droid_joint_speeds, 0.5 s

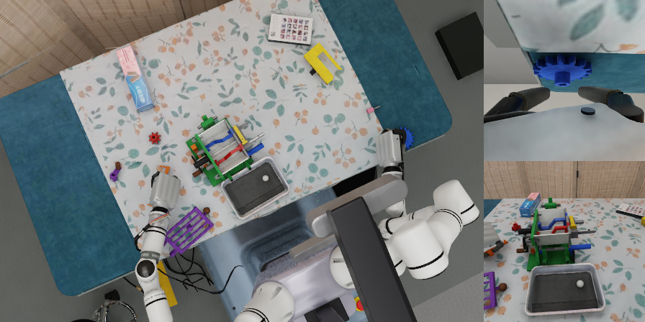R joints 3 -100 -4 -83 -58 100 -96, 224 -479 40, 1 -77 -64, 100 2 0, 30, tips -11 70 130, -10 124 137, -17 87 82, -34 86 77, -53 91 74. L joints -3 -110 -76 -73 62 -29 -236, 412 269 22, 21 19 -96, 71 -71 1, 13, tips -5 76 132, -3 114 138, 7 85 85, 25 87 81, 44 93 78. Camera 255 77 1385, 10 -5 -99, -44 -90 0

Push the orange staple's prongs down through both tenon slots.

[0.00, 0.00, 0.00, 0.00, 0.00, 0.00, 0.00, 0.62, 0.000, 0.000, 0.000, 0.000, 0.000, 0.000, 0.000, 0.000, 0.000, 0.000, 0.000, 0.000, 0.000, 0.000, 0.000, -0.05, 0.32, 0.23, -0.45, 0.30, 0.35, -0.23, 1.00, 0.000, 0.000, 0.000, 0.000, 0.000, 0.000, 0.000, 0.000, 0.000, 0.000, 0.000, 0.000, 0.000, 0.000, 0.000]
